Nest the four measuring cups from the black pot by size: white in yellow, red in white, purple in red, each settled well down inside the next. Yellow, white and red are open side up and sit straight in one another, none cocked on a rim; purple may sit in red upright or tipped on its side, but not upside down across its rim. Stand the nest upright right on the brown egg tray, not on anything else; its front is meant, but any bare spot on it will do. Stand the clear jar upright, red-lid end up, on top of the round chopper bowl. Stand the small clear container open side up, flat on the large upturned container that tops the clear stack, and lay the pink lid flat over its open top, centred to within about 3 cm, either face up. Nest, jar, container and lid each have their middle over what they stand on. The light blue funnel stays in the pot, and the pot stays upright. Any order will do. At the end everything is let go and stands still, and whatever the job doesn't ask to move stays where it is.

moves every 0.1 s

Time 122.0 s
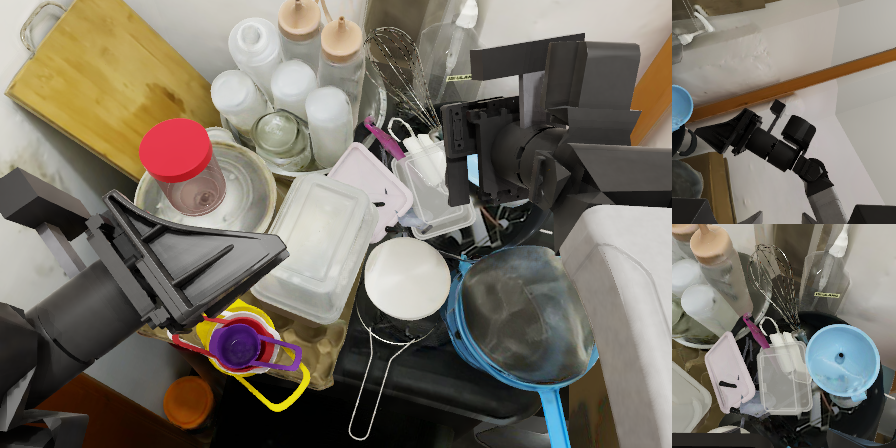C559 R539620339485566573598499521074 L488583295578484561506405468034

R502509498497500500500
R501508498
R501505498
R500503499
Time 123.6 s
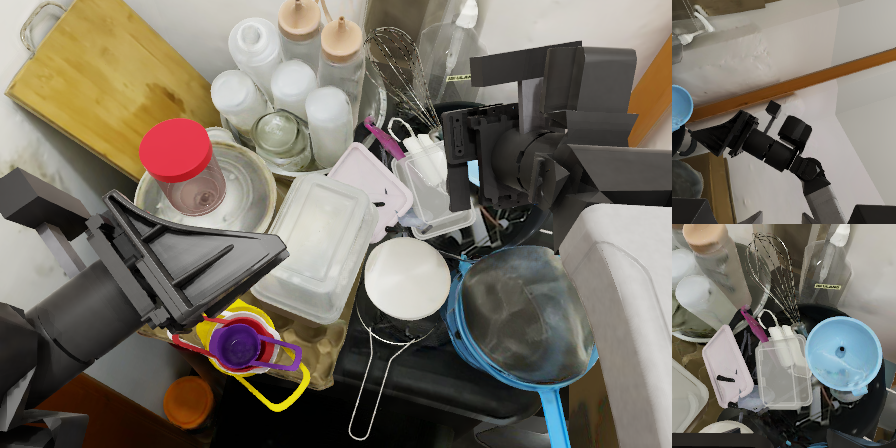C559 R539622338485568572598500521072 L488583295578484561506405468034

R494507507500497508495
R488516513500494518492
R484521519500492526492
R481522521500490532495
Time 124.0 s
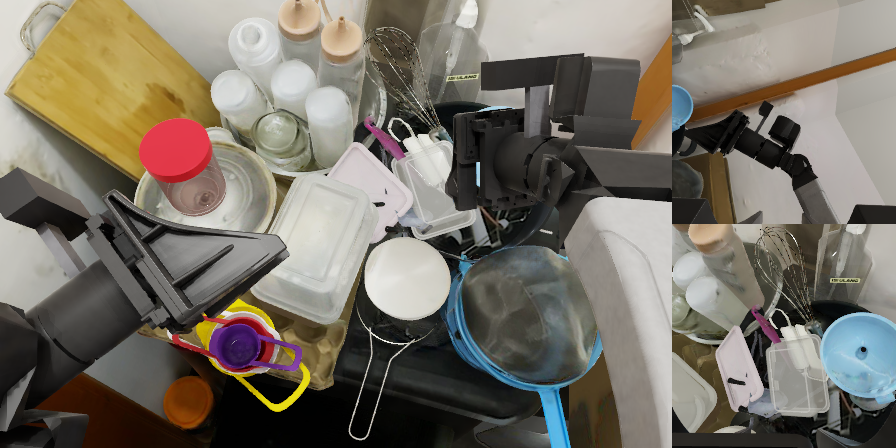C559 R537629341471567569595516525058 L488583295577484561506405468034

R478519519500489535492
R477512515501487536492
R478504512503486537492
R482498507503486535492
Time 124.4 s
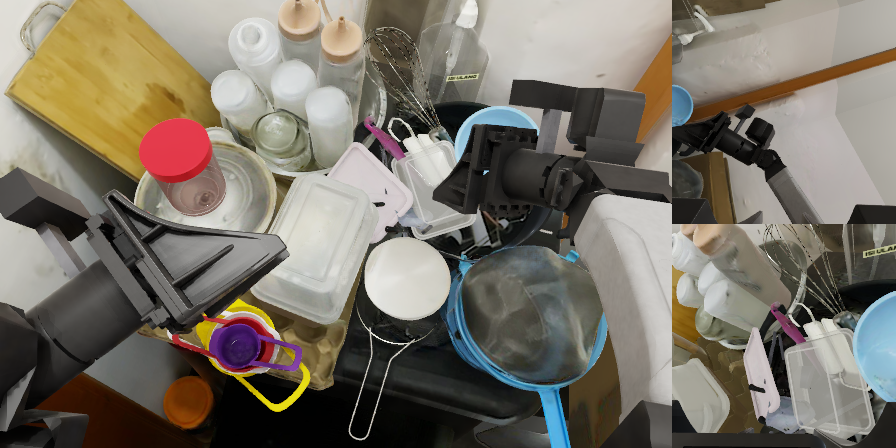C559 R533638344444555562582548532043 L488583295577484561506405468034

R486496503503486534492
R488498501503487529492
R489500500503489525492
R488504501503491517492
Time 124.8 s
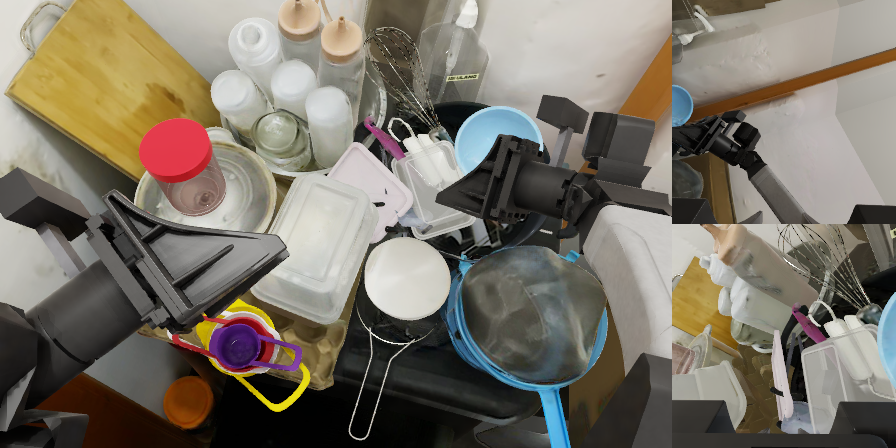C559 R532641344426537556562568538027 L488583295577484561506405468034

R488507502502494511500
R490507505503496506492
R492507505503497504500
R494505505503498503500
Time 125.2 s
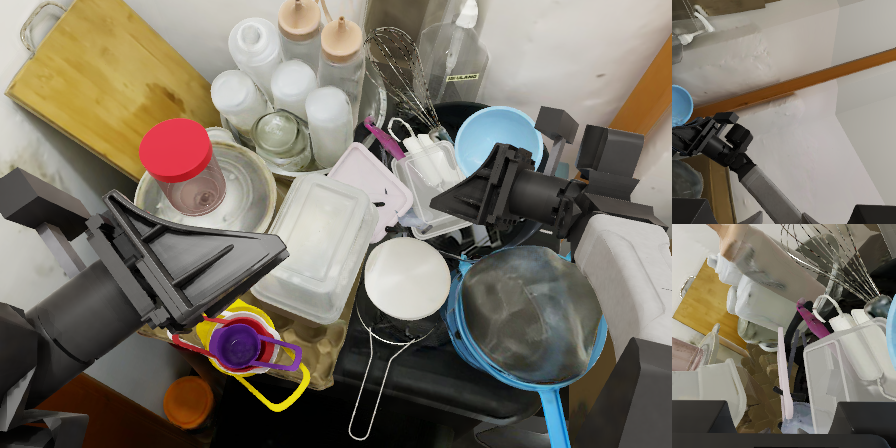C559 R530644344422531554557572540023 L488583295577484561506405468034

R495505504
R495503503
R496501503
R496500503
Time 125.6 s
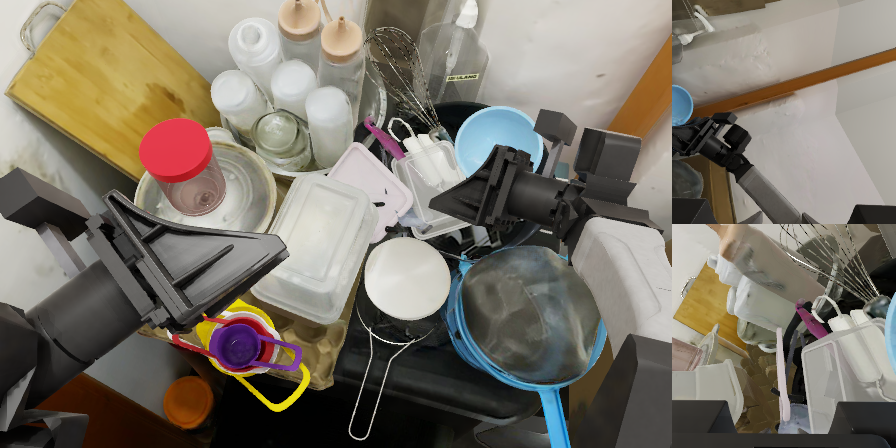C559 R530645345422530554556572541023 L488583295577484561506405468034

R496501502
R496501502
R496501502
R496500502
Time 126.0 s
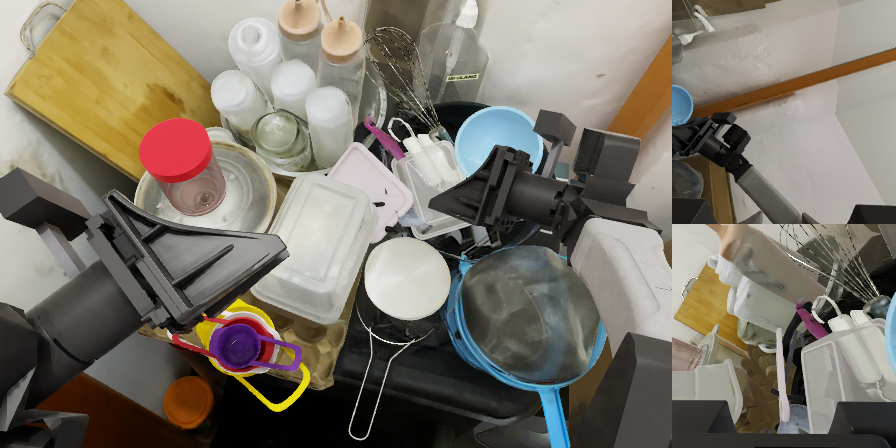C559 R530645345421530554556572541023 L488583295577484561506405468034

R496499501
R497498501
R497497501
R499498501
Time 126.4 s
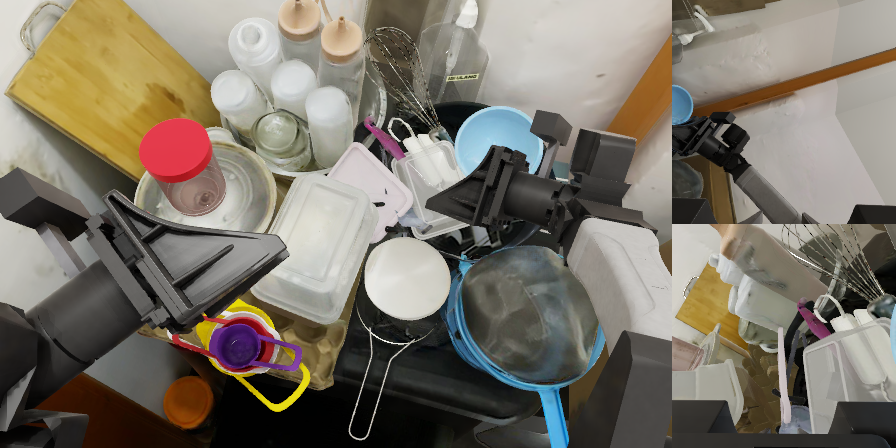C559 R529645345421529553555573542023 L488583295577484561506405468034

hold
hold
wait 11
R498502501
R495504501
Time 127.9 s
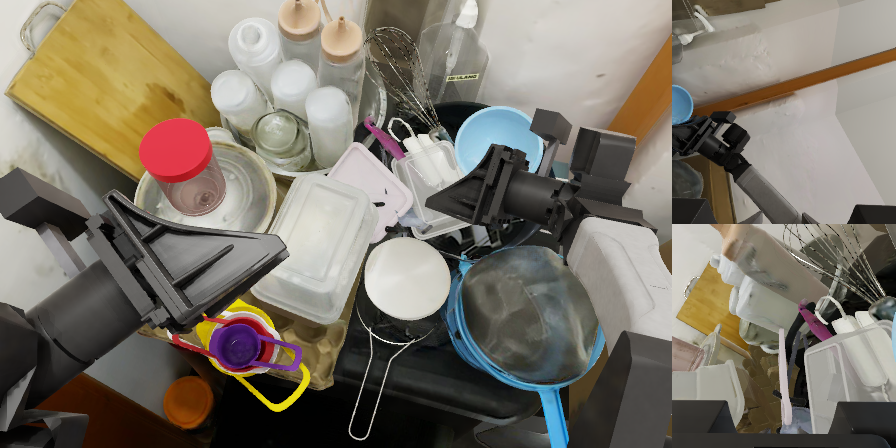C559 R529645345421529554555572542023 L488583295577484561506405468034

R491507503501500501500
R486511505502499502500
R487513503
R487516502
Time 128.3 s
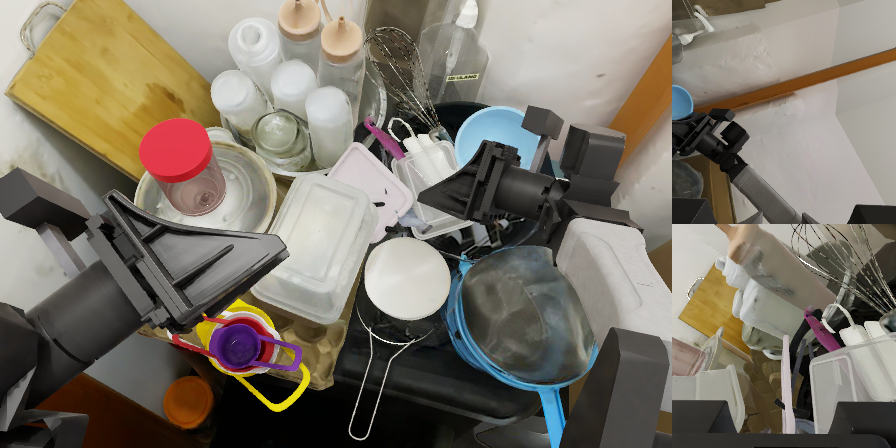C559 R526645347420526554554571545023 L488583295577484561506405468034

R489515501
R491513501
R491512502
R491512502
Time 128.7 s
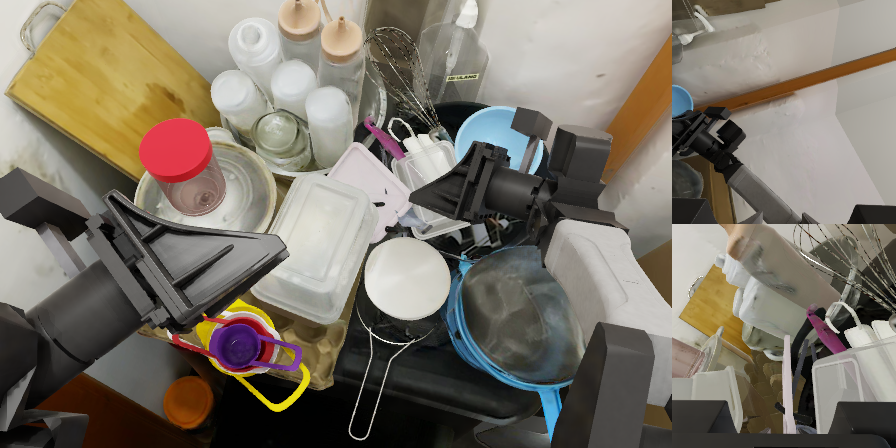C559 R523646348419525553553571546023 L488583295577484561506405468034

R491512503
R493511502
R494510503
R495509504
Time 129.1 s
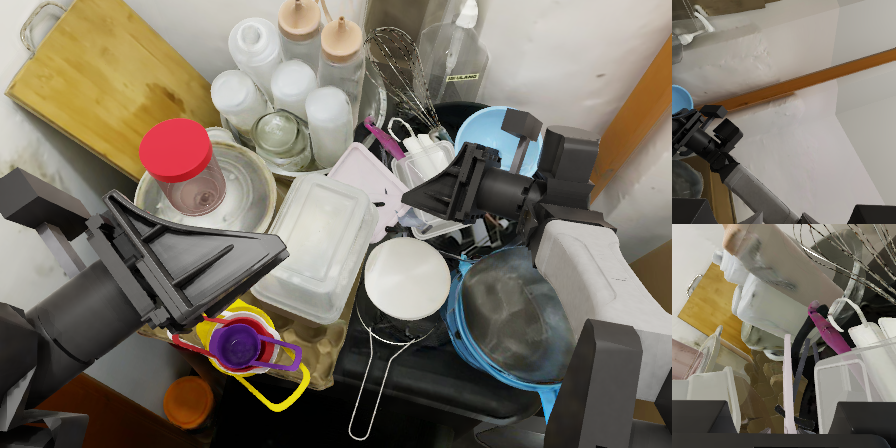C559 R521647349419525552552572546023 L488583295577484561506405468034

R497508503
R498507502
R499506502
R499505502
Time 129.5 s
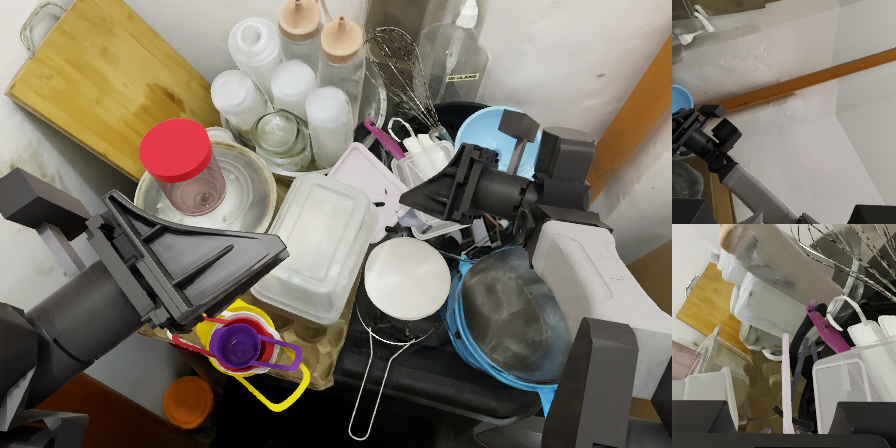C559 R521648349419526553552572545023 L488583295577484561506405468034

R499505502
R499505501
R499505500
R499504500
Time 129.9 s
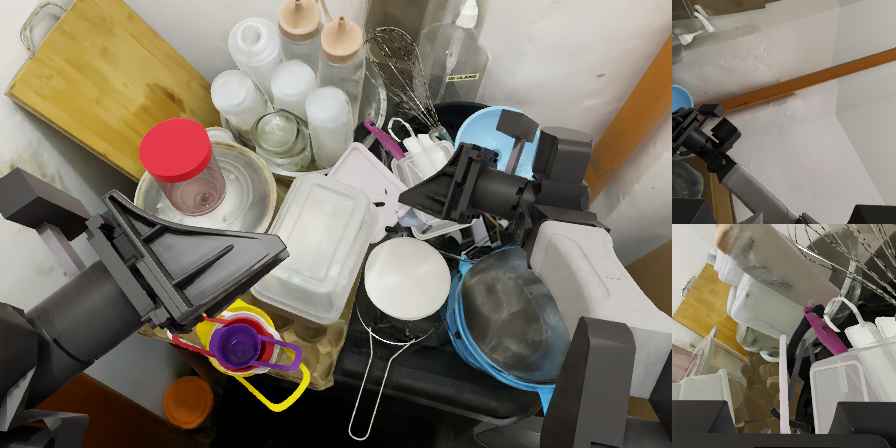C559 R521649350420526553553572545023 L488583295577484561506405468034

R500503499
R500502498
R500502498
R500501498
R500501498
hold
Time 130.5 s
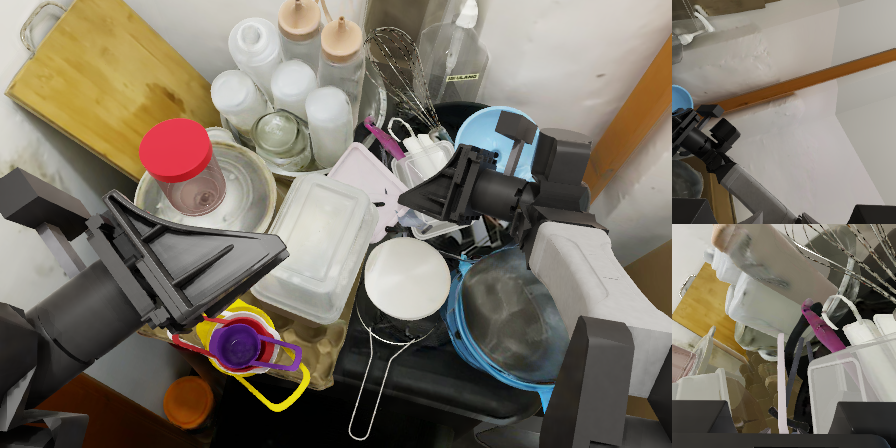C559 R520649350420527553553572544023 L488583295577484561506405468034

hold
hold
R500499500500500500477
R500499500500500500477
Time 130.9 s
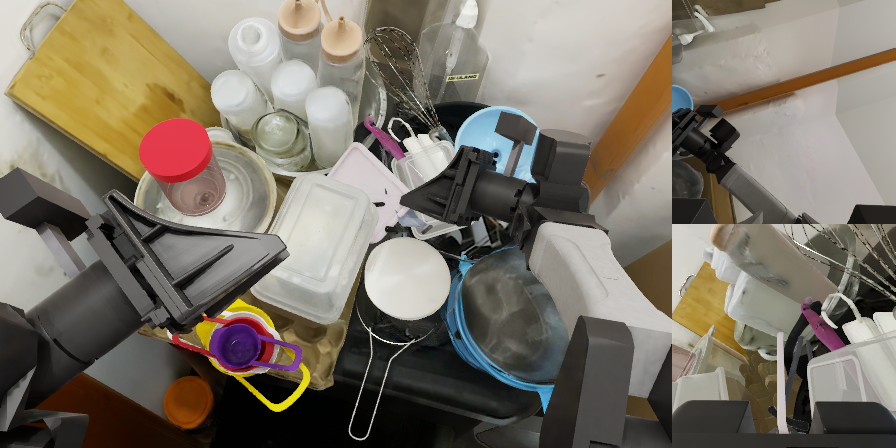C559 R520650349420527553553572544008 L488583295577484561506405468034

R500499500500500500490
R500499500500500500495
R500499500500500500495
R500499500500500500495
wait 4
R502498500
R503496500
R506492500500502500495
R508488500500503501495
R512483501500503502495
R515477501500503502495
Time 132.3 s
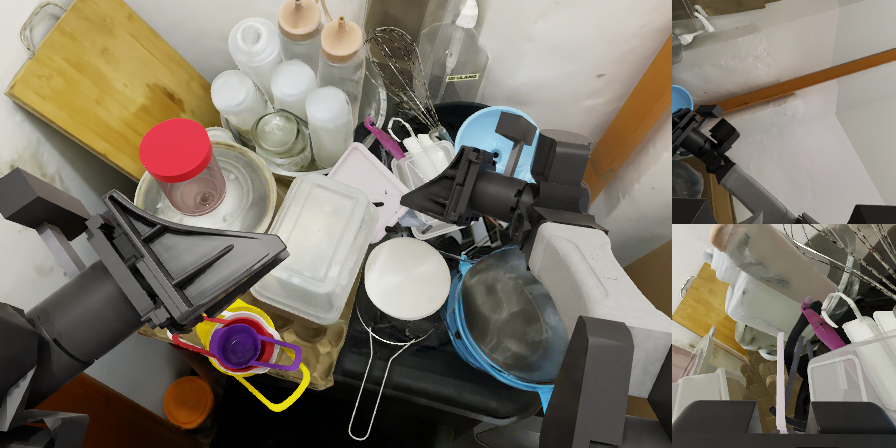C559 R520650349420527553553573543005 L488583295577484561506405468034

R520470502500503503495
R526462503501503504495
R529456505502504505495
R530453505502504505495
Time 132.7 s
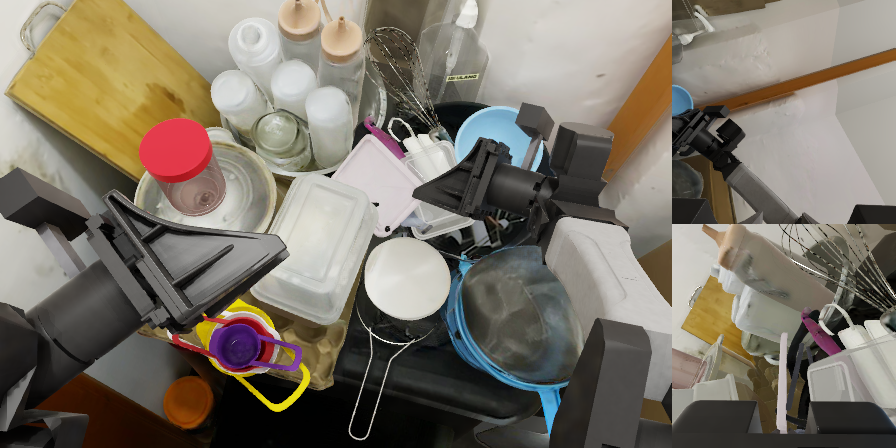C559 R525645350419524554550577540005 L488583295577484561506405468034

R525445501500503507495
R519437497499502508495
R512429492497500511495
R506423488496499513495
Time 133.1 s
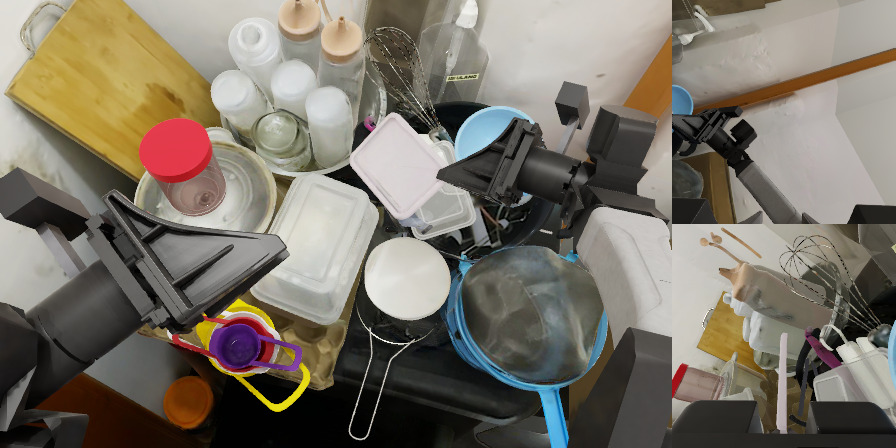C559 R531634351420521557546582534005 L488583295577484561506405468034

R500422486495499515495
R497424484494499517495
R492430479494499519495
R489437475493498521495
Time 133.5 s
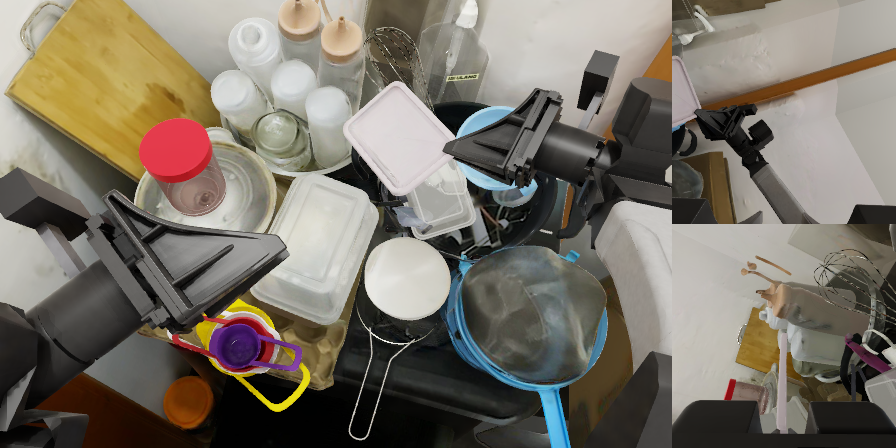C559 R529618347418513556531592525005 L488583295577484561506405468034

R484447468493497521495
R480451465494496520495
R475458461495495518495
R470462459497493516495
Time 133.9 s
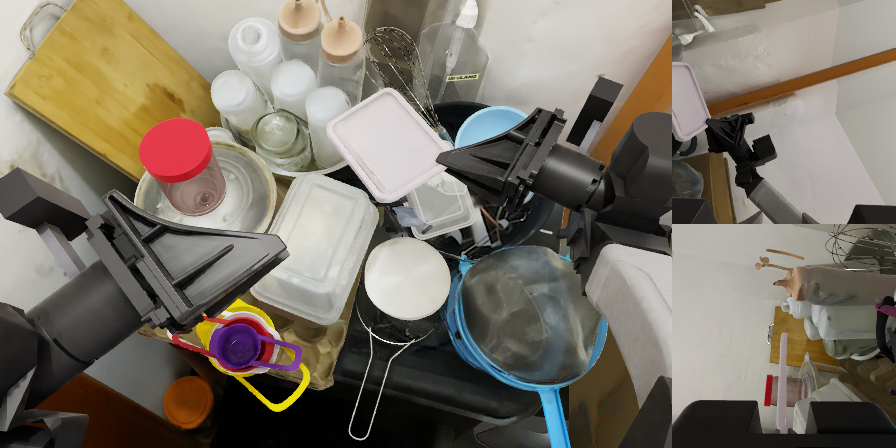C559 R525612338417503555511599510005 L488583295577484561506405468034

R463470456499492514495
R459478454500492512495
R464487457501493509495
R471492463503495507495
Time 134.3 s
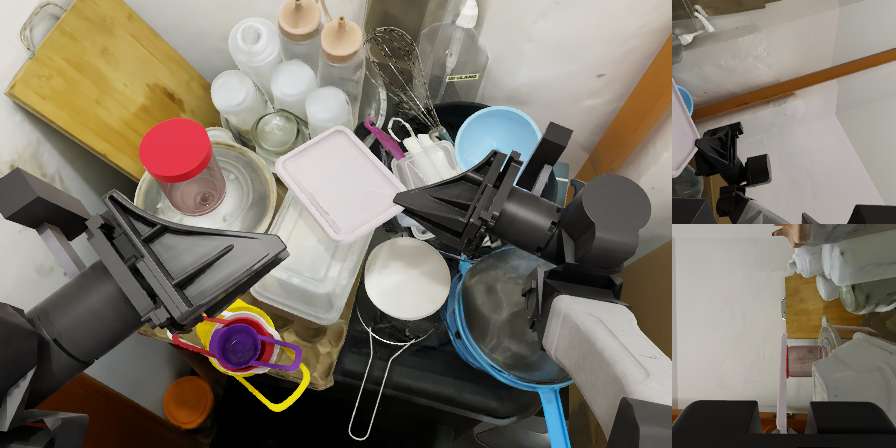C559 R512613324412497548497600501005 L488583295577484561506405468034

R481497475506497504495
R487502483507499503495
R491502490508500501495
R493507494507501500495
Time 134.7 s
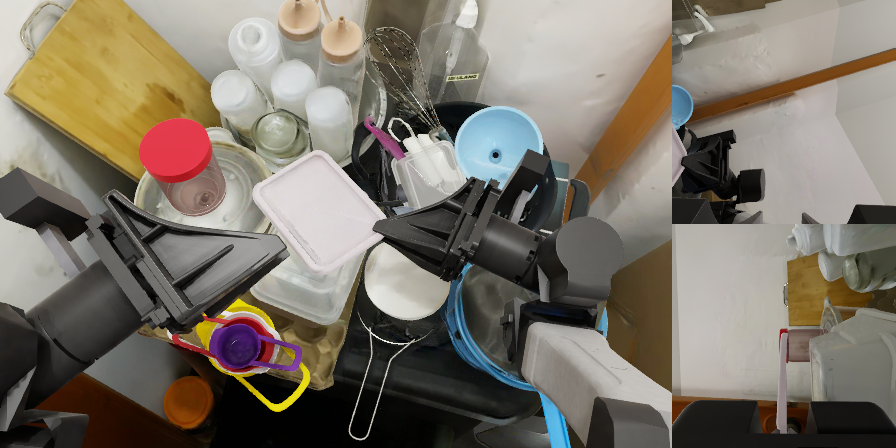C559 R507616319411493546494600504005 L488583295577484561506405468034

R495508497505501500495
R496509499503501500495
R498505500
hold
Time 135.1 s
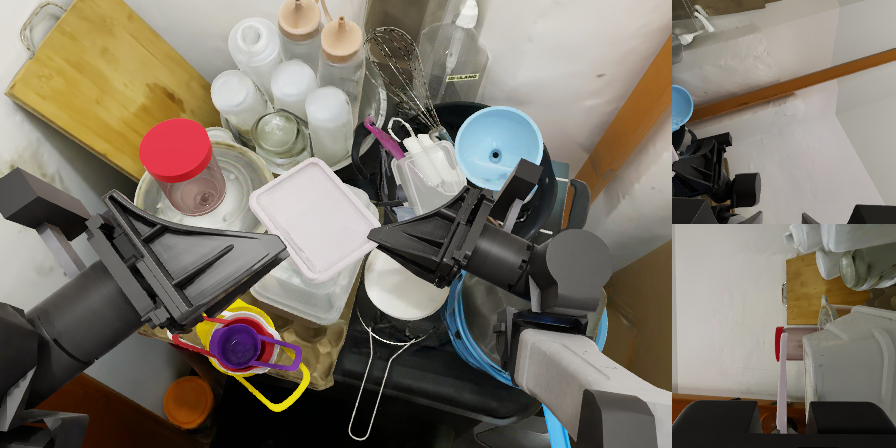C559 R506618318412493546494600505005 L488583295577484561506405468034

hold
hold
hold
hold
